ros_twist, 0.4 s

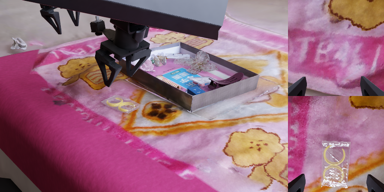R 409 25 82, -7 24 -97, 96 26 -1, 75. L 472 426 90, 18 -16 -97, -96 -24 -14, 67. Camera -71 -758 491, 51 73 -45, 82 -58 0

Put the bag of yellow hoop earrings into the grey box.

right_twist: {linear: {x: -0.002, y: 0.000, z: -0.014}, angular: {x: 0.00, y: -0.01, z: 0.04}}
right_gripper: {position: 0.074}
left_twist: {linear: {x: -0.074, y: 0.093, z: 0.001}, angular: {x: 0.08, y: 0.10, z: -0.19}}
left_gripper: {position: 0.068}
